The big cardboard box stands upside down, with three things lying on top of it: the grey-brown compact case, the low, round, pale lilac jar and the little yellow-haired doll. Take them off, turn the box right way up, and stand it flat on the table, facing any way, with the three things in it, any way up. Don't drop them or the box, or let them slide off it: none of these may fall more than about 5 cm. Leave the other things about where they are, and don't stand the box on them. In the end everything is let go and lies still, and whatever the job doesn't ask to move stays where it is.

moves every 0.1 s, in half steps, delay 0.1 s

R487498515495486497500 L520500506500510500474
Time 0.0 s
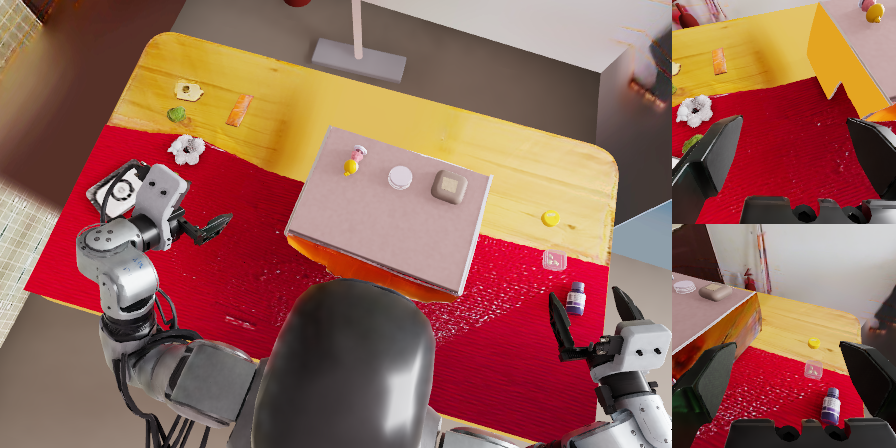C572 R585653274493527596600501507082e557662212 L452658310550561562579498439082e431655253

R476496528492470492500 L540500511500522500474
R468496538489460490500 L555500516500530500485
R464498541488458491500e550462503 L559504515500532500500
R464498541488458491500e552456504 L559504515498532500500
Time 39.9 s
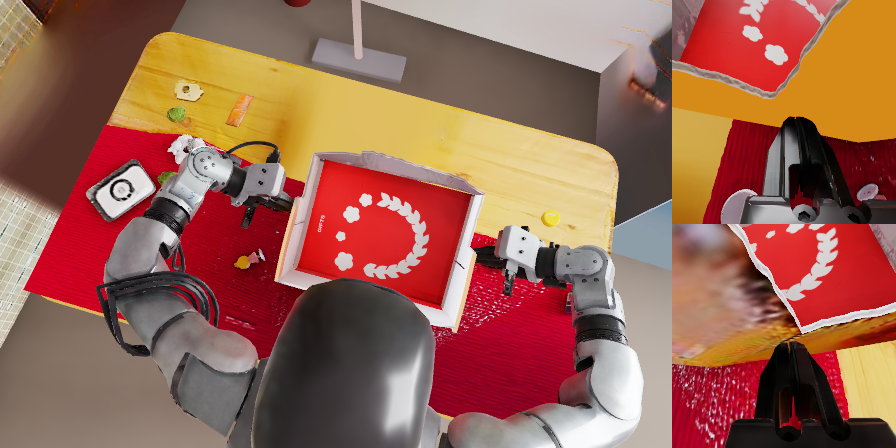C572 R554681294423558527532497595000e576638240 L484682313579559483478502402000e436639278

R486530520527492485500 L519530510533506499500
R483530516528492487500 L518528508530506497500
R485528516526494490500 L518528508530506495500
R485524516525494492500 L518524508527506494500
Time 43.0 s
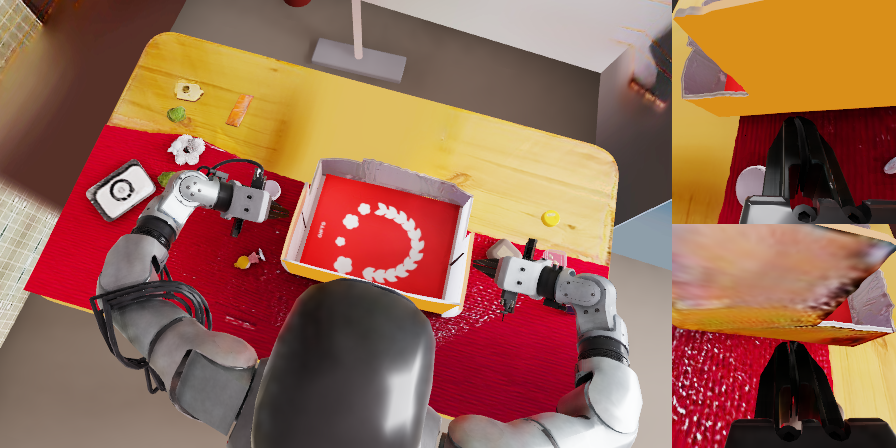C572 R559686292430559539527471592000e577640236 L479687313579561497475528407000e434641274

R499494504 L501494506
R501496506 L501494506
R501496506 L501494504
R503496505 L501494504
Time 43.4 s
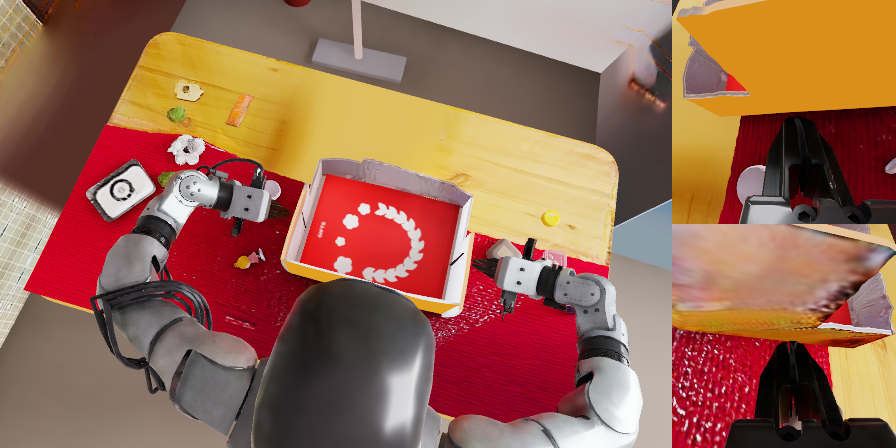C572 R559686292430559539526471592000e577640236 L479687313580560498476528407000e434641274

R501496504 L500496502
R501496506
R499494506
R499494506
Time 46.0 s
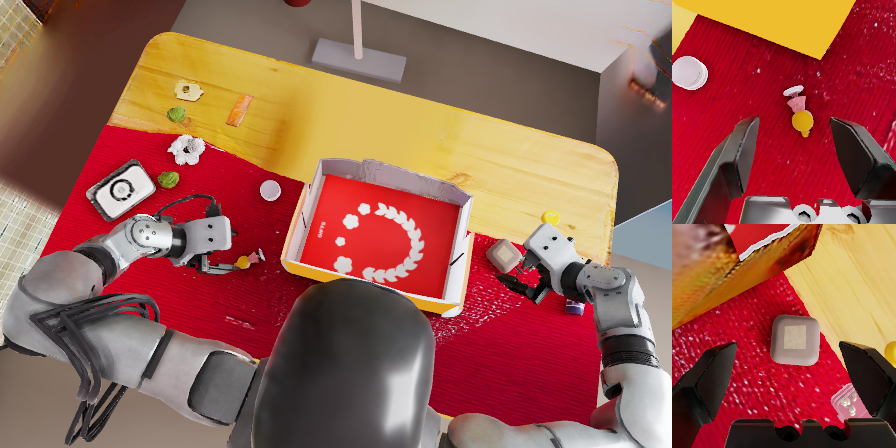C572 R577687294460579546574499567081e580630233 L457685295560579509512502401055e427612264

R512494507498508499500 L484508483493492504500
R505496505 L487508489495494503500
R503496505 L492506492
R503496505 L492506492
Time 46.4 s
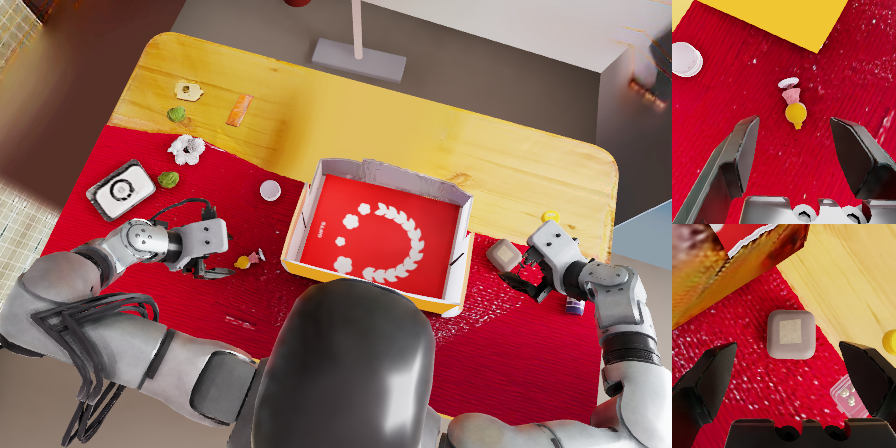C572 R578687294462581545577501564081e580629234 L456685293559580509515500401055e428610263

R503496505 L490508492
R503494505 L490508492
R503494505 L490508492
R503496505 L488508493
R503496505 L490508492
R505496505 L490508492
R503496505 L490508492
R503496505 L490508492
R503496505 L490508492
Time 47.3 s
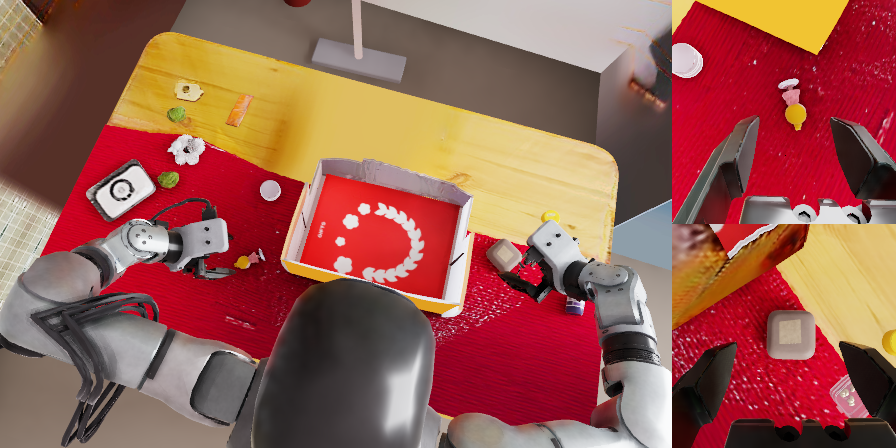C572 R578687294462581545577501564081e580629234 L456685293559580509515500401055e428610263

R503496505 L490506494
R503496505 L493504497
R503496505 L496502499
R503496503
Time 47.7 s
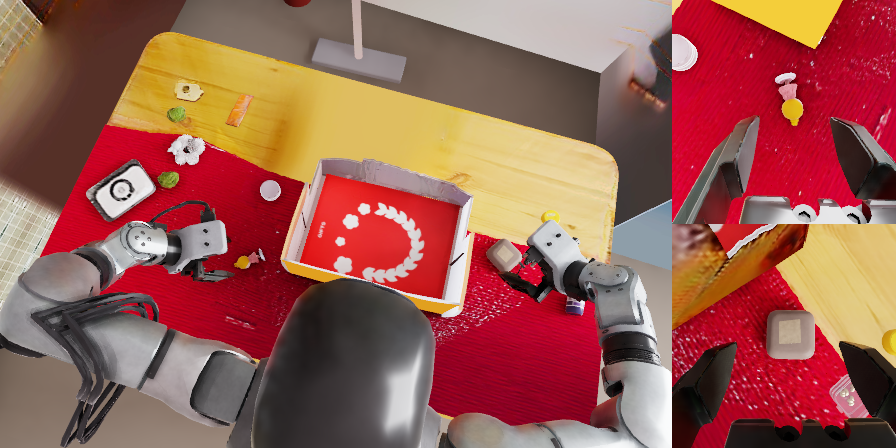C572 R578687294462581545577501563081e580629234 L455686292558581509516499401055e428611263

R501494506
R501494506
R500508510 L506516501
R495520515 L513530501
R496530519 L519540502
R500532518 L519540504
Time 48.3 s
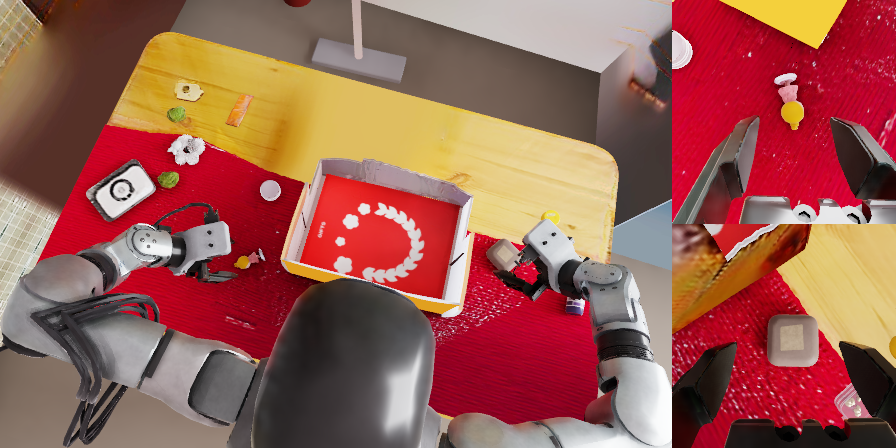C572 R576689295460580546577502563081e580631235 L456689292559580509518498402055e427613264

R502528518 L518534506
R500524516 L515530505
R503518512 L511522504
R504512509 L509518504
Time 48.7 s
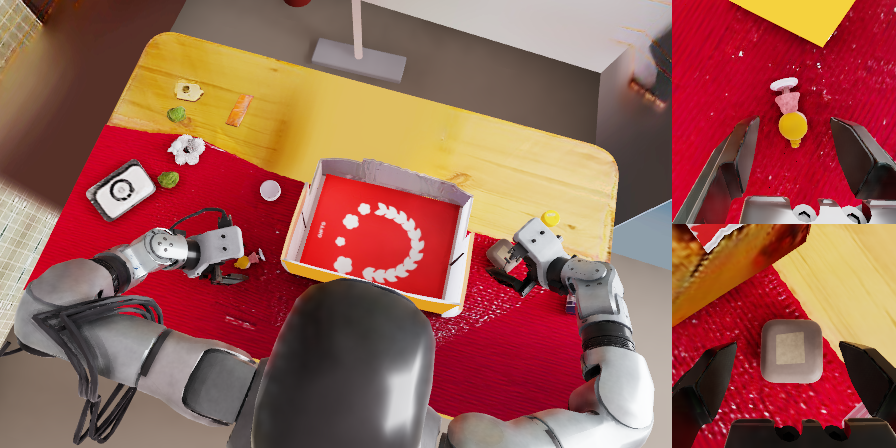C572 R575695297461580546578502563081e578635238 L460695293558581509518498402055e425619264

R504504507 L505508503
R501500506 L503504503
R503498505
R501498506
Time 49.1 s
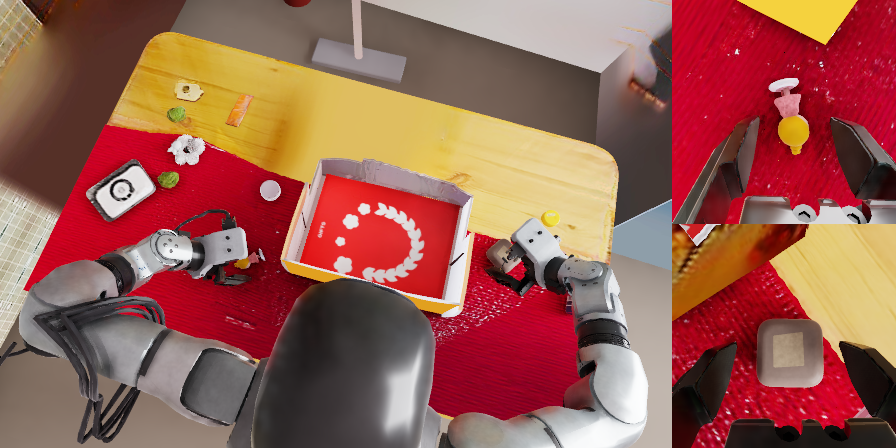C572 R575696298461580546578502563081e577636239 L460697293558581509518498402055e425621264

R501498506 L504498501
R501496506 L504498501
R501496506
R501498504
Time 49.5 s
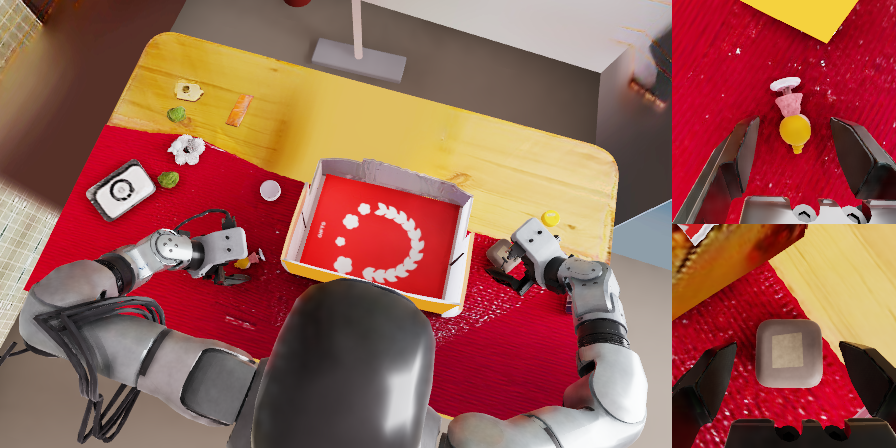C572 R576696298462580546578501563081e577636239 L460697293558581509518498402055e425621264

R501498504
R501498504
R501498504
R501498504
R501498504
R501498504500500498460 L500500500500500500460
